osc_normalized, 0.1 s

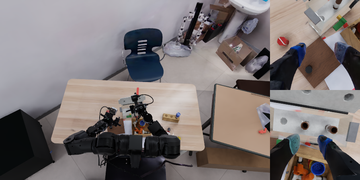R 349 27 152, 43 18 -88, 38 -93 0, 28. L 266 166 165, 62 -33 -71, -46 -89 1, 45. Camera -176 15 1324, 50 2 -86, 4 -100 1

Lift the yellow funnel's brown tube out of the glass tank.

[0.005, 0.017, -0.004, 0.002, 0.012, 0.011, 0.37, 0.000, 0.000, 0.000, 0.000, 0.000, 0.000, -0.01]
